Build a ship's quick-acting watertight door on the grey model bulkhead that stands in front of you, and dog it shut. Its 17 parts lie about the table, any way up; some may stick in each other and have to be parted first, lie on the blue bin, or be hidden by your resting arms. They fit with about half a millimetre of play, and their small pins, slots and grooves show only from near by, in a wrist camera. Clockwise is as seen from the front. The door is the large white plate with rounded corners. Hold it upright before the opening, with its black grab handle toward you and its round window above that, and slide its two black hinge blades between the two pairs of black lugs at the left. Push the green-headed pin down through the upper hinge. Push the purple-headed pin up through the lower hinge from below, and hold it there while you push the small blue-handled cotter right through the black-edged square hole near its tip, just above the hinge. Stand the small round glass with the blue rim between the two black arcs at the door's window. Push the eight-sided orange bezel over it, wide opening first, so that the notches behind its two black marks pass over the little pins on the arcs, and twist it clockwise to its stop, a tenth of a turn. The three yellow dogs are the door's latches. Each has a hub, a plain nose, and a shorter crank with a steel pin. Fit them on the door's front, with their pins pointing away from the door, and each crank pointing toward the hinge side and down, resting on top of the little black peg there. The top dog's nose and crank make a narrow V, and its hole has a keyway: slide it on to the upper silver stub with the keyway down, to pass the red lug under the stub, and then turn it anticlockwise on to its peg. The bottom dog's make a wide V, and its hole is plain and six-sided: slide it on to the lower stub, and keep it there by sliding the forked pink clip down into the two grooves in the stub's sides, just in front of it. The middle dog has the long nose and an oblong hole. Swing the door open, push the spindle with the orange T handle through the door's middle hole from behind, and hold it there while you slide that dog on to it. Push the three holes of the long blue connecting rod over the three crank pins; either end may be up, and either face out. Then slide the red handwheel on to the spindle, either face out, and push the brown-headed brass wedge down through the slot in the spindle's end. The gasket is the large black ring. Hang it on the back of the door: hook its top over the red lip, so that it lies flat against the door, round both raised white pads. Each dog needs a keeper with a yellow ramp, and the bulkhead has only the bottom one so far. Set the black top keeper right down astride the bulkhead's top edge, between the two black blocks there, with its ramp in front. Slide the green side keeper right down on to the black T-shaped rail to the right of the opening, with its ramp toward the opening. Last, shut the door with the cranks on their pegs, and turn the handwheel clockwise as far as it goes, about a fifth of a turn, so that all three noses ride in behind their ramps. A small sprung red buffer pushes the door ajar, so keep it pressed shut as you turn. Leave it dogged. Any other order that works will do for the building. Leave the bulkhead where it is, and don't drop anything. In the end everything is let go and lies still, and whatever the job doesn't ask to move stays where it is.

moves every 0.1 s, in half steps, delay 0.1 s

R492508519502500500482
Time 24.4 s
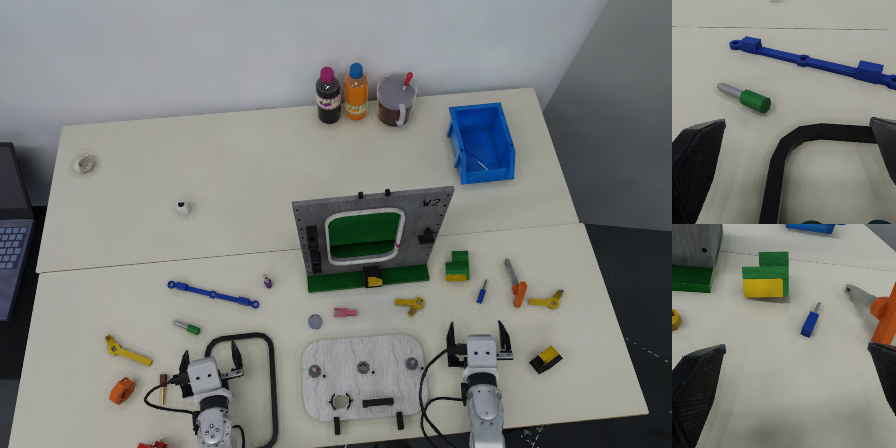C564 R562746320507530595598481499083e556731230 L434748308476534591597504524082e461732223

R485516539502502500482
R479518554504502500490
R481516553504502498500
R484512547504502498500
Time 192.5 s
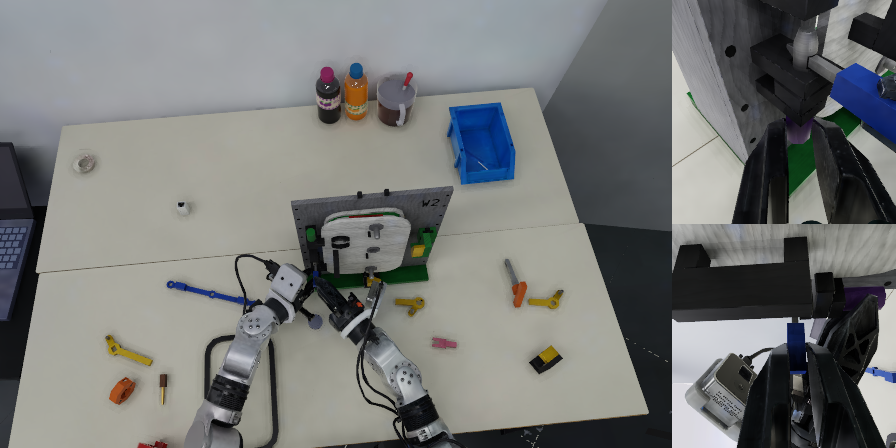C564 R485722333434495575493600500009e538729258 L487734342557538573579499439013e448715263

R504498504499502484492
R502498502501500490492
R502498502
R502498502
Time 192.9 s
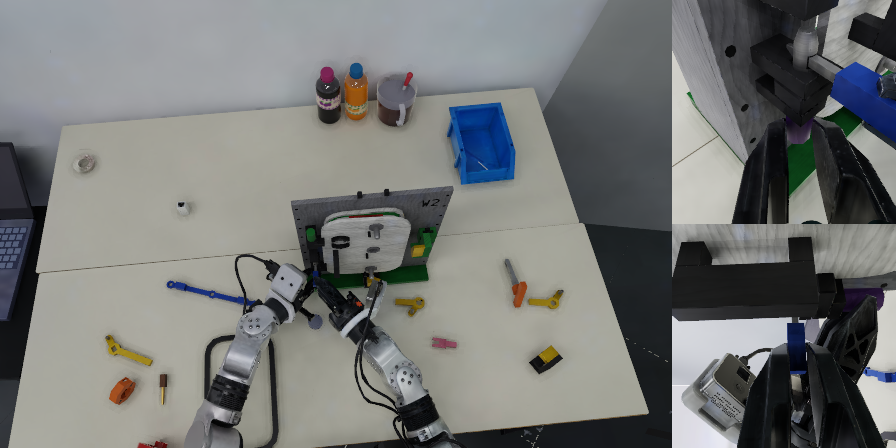C564 R485722333434499575498600499009e538729258 L487734342557538573579499439013e448715263

R502498502
R502498502
R502498504
R502498502
hold
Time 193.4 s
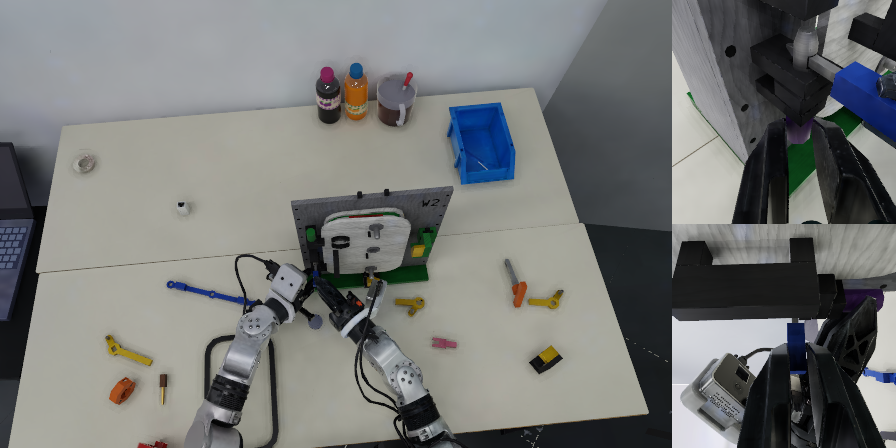C564 R485722334434500575499600499009e538729259 L487734342557538573579499439013e448715263

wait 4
R500498500500504500492
R498500498
hold
hold
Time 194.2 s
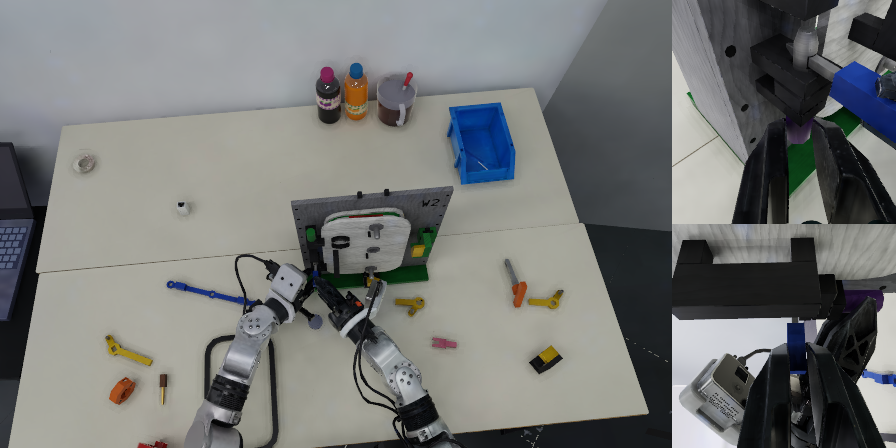C564 R485722334435500576500600500009e538729258 L487734342557538573579499439013e448715263

hold
hold
hold
hold
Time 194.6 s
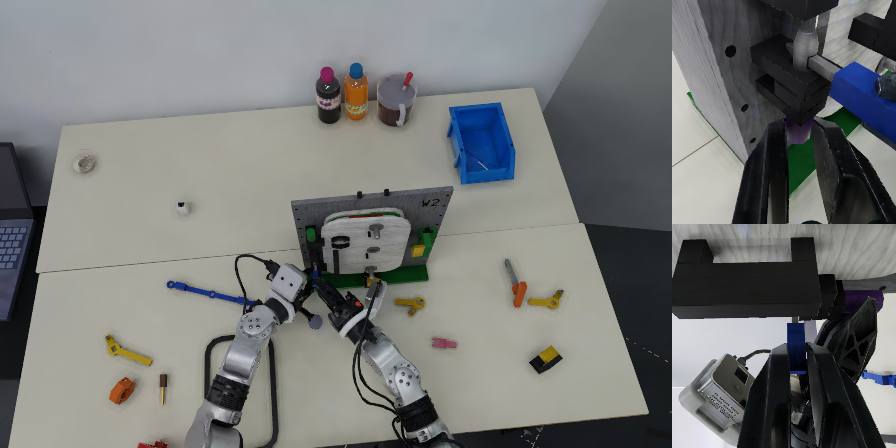C564 R485722334435500576500600500009e538729258 L487734342557538573579499439013e448715263

hold
L500500500500500500517
L500500500500500500517
L498504500500500500512
L494510499
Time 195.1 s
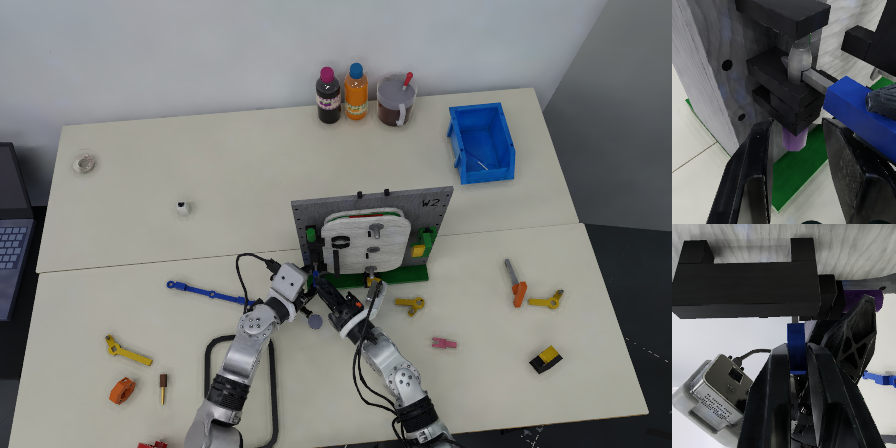C564 R485722334435500576500600499009e538729258 L488733342557537573579500438027e448715263

L487504489
L480500480
L476498476
L481502484
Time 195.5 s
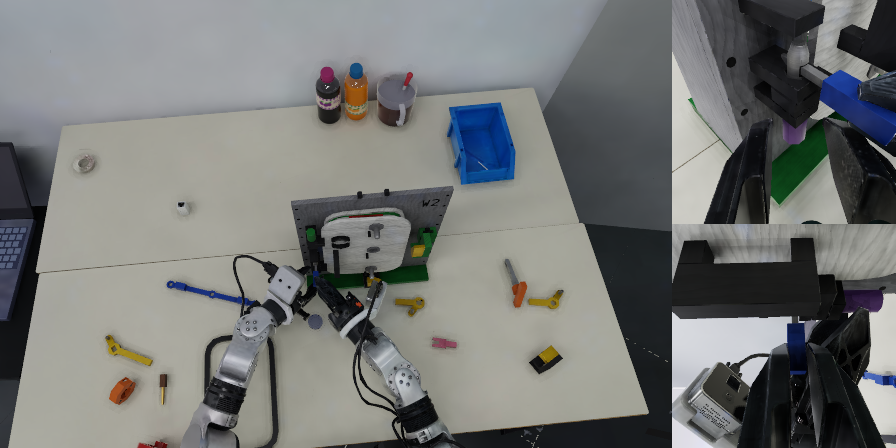C564 R485722334436500576499600500009e538729258 L486732340558536573578500438028e447715261

L485502487
L485502487
L483502484
L483504482494496501500
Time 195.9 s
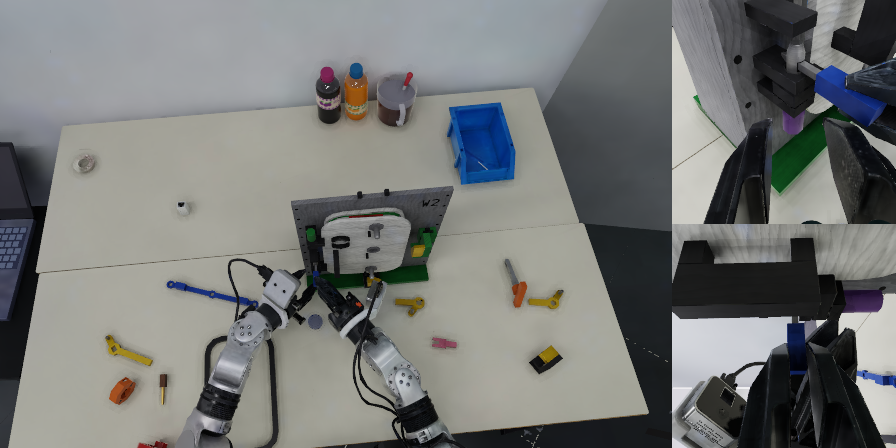C564 R485722334436500576499600500009e538729258 L485730338558536573578501438028e445715259

L481506484494496501500
L481508486494496501500
L485512491494496501500
L487516493494496501500
